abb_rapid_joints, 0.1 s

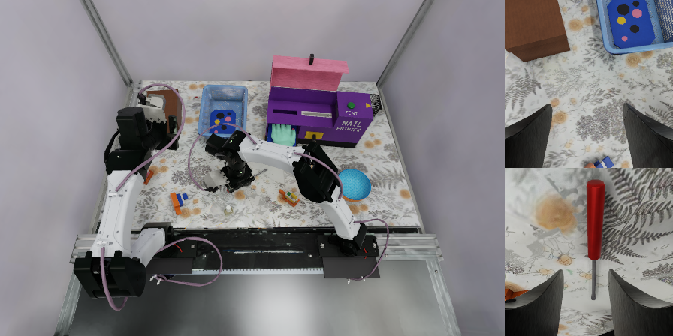R joints 59 129 107 -67 -5 -63, 233 47 45, -6 5 -100, 85 52 -3, 41. L joints 1 54 54 -30 8 5, 302 290 241, 86 -13 -50, -15 -99 0, 70. Camera -193 41 940, 47 -2 -88, -1 -100 2
T_ROB_R: MoveAbsJ [58.8,129.5,106.8,-67.0,-5.0,-62.6], vmax, fine, tool0;
T_ROB_R: g_MoveTo 41.1;
T_ROB_L: MoveAbsJ [0.9,53.7,53.8,-30.1,8.5,5.3], vmax, fine, tool0;
T_ROB_L: g_MoveTo 69.9;

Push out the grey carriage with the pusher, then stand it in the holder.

T_ROB_R: MoveAbsJ [58.9,130.1,105.1,-62.9,-5.0,-62.4], vmax, fine, tool0;
T_ROB_R: g_MoveTo 39.9;
